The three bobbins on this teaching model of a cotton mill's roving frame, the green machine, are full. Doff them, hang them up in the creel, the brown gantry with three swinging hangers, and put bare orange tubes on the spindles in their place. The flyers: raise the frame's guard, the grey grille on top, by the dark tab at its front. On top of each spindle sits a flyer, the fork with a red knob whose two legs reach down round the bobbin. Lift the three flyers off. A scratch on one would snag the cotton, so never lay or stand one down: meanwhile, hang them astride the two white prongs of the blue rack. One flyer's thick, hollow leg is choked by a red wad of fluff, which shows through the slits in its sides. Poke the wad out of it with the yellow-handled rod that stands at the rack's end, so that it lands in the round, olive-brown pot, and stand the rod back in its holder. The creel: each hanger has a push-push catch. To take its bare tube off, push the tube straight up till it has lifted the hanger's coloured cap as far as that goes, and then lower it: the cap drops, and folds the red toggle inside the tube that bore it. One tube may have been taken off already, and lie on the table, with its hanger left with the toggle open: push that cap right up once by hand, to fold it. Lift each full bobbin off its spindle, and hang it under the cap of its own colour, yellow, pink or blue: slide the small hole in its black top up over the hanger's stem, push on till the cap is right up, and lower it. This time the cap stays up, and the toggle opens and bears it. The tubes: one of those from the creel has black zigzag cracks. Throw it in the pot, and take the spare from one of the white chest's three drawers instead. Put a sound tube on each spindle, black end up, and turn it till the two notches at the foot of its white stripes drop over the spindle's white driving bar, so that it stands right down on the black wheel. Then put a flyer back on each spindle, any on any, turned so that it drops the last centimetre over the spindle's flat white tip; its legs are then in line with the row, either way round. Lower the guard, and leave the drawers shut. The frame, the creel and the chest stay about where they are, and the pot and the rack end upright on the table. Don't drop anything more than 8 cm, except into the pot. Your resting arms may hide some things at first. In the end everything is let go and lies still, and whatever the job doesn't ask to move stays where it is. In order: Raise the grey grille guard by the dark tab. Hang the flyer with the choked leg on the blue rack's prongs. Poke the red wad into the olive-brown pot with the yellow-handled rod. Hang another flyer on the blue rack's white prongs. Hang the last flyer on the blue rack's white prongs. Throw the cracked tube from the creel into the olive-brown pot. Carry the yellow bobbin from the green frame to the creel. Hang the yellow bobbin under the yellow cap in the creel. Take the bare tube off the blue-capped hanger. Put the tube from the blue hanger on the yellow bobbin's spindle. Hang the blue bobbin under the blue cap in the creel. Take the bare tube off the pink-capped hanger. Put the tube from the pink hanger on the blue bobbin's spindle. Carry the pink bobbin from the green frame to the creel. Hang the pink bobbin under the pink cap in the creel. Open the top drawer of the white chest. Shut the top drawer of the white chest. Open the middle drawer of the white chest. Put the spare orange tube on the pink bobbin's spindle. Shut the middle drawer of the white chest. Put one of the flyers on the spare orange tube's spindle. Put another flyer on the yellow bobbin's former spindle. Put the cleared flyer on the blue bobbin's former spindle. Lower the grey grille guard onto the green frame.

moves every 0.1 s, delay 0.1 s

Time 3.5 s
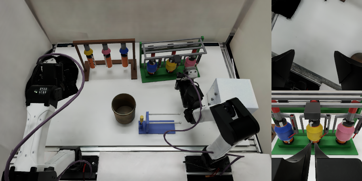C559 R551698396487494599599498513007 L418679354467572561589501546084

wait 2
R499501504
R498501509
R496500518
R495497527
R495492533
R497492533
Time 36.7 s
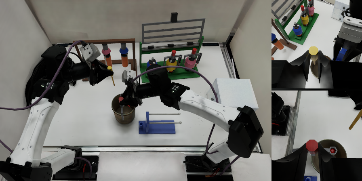C559 R479678344404528496496501600020 L477647359588520544545501411016

L520505488494507501490
L515505490494505501490
L509509494495502501490
L504512495495500501490
L503515495495500501490
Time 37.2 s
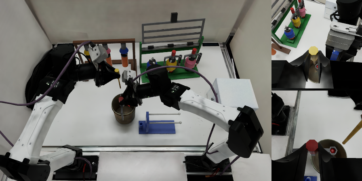C559 R479678344404528496496500600020 L483647357590521537538500407016

L503517495495500501490
L502519496495500501490
L501520496495500501490
L500518495496500501490
L500515495496500500490
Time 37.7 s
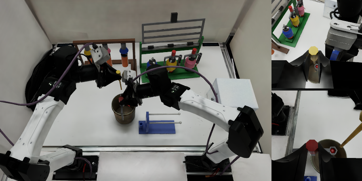C559 R479678344404529496496500600020 L484650357591522536537499407016

L500512495497500500490
L500510495497500500490
L500510495496500500490
L500510494496500501490
L500510494496500501490
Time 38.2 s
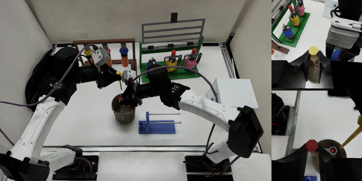C559 R479678344404529496496500600020 L484651357591522536537499407016

L500509495496500501490
L500507496496499500490
L499506498497499500490
L499504498
hold
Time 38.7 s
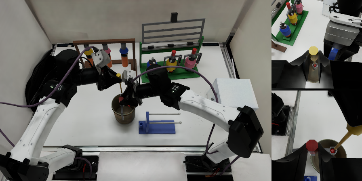C559 R479678344404529496496500600020 L484653355591523536537497407016

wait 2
L500503500500500501490
L501506500501500502490
L501506500
L501508500
L500509501
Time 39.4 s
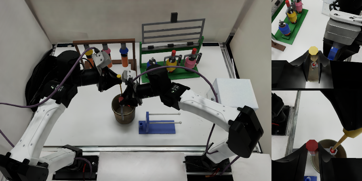C559 R479678344404529496496500600020 L484655355590524536538496408016

L500508501
L501507501503501500490
L501504502504501500490
L501505502504501500490
R499498500 L501507502503501500490
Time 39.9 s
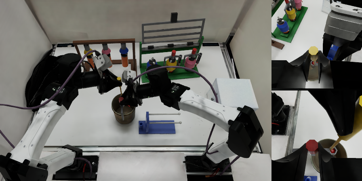C559 R479678344404529496496501600020 L484658354590525536538495408016

L501509502
L501511502
R500498501 L501511501
R500498501 L501511501
L501510501
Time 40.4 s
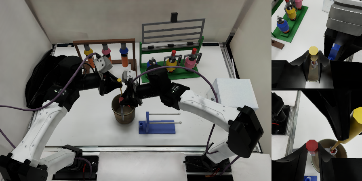C559 R479678344404529496496501600020 L484661355590524536538496408016

L501510501
L501510501
L501510501
R499498500 L501509501
L501508500
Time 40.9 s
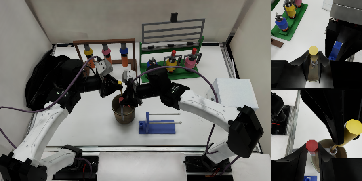C559 R479678344404529496496501600020 L484666355590525536539495408016

L501507500503501500490
R500498501 L501508500503502500490
R500498501 L502508500
L502509501
L502508500
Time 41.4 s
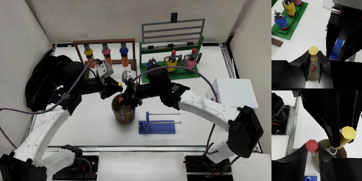C559 R479678344404529496496501600020 L484669355590525536539496408016

L501508500
L501508500
L501505500
L501502500
hold
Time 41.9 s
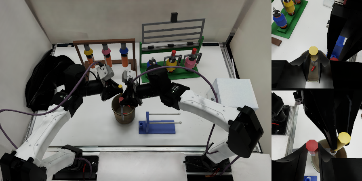C559 R479678344404529496496501600020 L484672355590525536538496408016

hold
hold
L501498500
L501498499
L501497500
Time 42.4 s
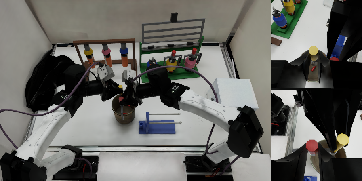C559 R479678344404528496496500600020 L484672355590525536538497407016

L501498500
hold
hold
hold
hold
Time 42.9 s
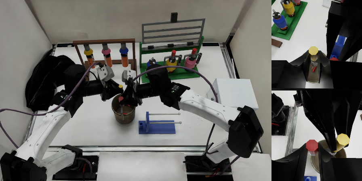C559 R479678344404528496496500600020 L484672355590524535537498407016

hold
L500494500
L500488500
L500477500
L500467501
L500459501
L500462501
L499466501497499501490
L499467501497499501490
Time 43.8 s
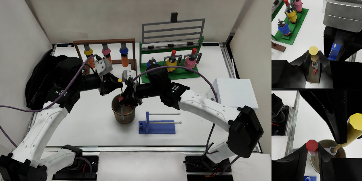C559 R479678344404528497497500600020 L485658355591522535536500407016

L499472501497499501490
L498479501496499501490
L498490500496499501490
L498497500496499501490
L499499499496499501490
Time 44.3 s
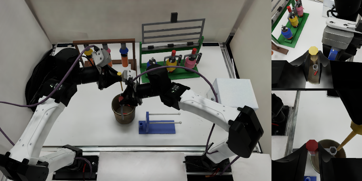C559 R479678344404528497497500600020 L485651355591522535536500407016

L499498500497499501490
L499497500
L498496501
L499496502
L499498501
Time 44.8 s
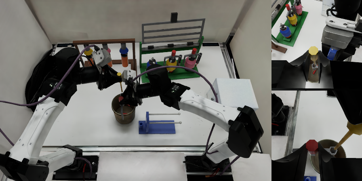C559 R479678344404528497497500600020 L485650355591523535536498407016

hold
hold
hold
hold
hold
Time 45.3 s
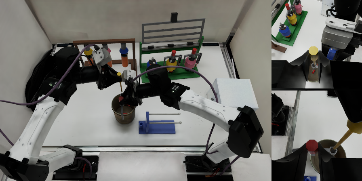C559 R479678344404528496496500600020 L485650355591524535537498407016

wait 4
R505497497502498500490 L496496502501501500490
R511494494505495500490 L492494502502502499490
R522487488509490500490 L484490505502500499490
R530483484512486500490 L479489506502499499490
R538481486512483501490 L480485503502498500490
R541481489511480501490 L482483499501497500490
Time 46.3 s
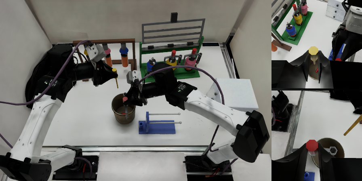C559 R487672341404527490487491599020 L478646359588522541542499409016

R536485491509481501490 L487486495500497500490
R538493489505481501490 L491489493499498500490
R541501484501481500490 L494492491498498500490
R534505483498484500490 L496494491
R531511483496488499490 L497496492498498500490
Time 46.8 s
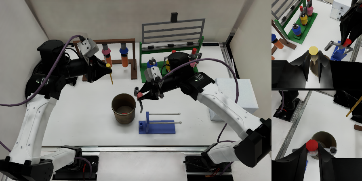C559 R502665342406526478472480594020 L475641358587522544545500411016

R526519484494491498490 L498498494
R524523485492493497490 L498498494
R519519487492495498490 L499498494
R516518490491496498490 L500497493
R512517489490497498490 L502497492
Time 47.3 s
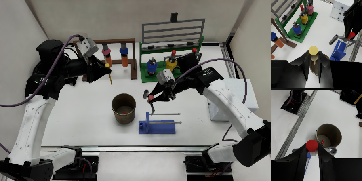C559 R511669340408528474468480593020 L475641358586523546547499412016

R511517490489497497490 L503497492
R509517491489498497490 L503496492499501500490
R508517491488498498490 L504497492
R507515492487499497490 L502497493
R507516491485499497490 L502500495
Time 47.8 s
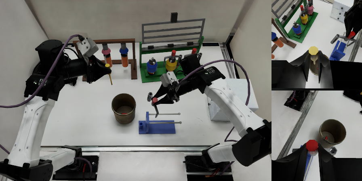C559 R514671338408530473467483593020 L475640357586523546547499412016

R507516491483500496490 L501501495
R504514491484499497490 L501500496
R502512492486499498490 L502500496
R501510493488499499490 L501500496
R500509494490499499490 L501499497
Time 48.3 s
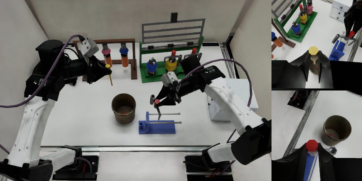C559 R516673337409531472468490594020 L476640356586524545547498412016

R500509494490499499490 L500499498
R500509494490499500490 L500499498
R500508494491499500490
R500506495492499500490
R500503497495499500490
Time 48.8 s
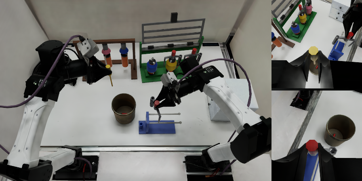C559 R516675336409529469467497594020 L476640356586524545547498412016

hold
hold
R500498501
R500498501
R500498501
